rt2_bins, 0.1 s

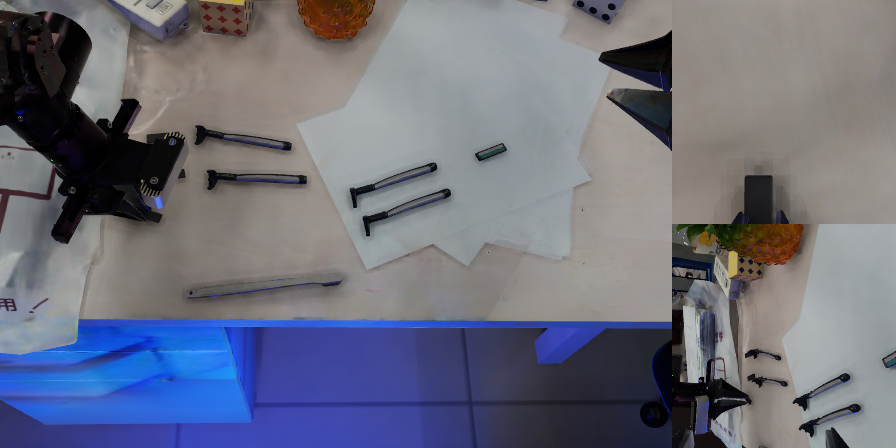R 404 -295 192, 49 74 -46, -6 -50 -87, 52. L 354 177 15, -13 -40 -91, -95 31 1, 10. Camera -1 -1 697, 44 -5 -89, -1 -100 5

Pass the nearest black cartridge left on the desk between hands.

0 122 144 131 145 132 122 99 130 119 142 114 131 133 255
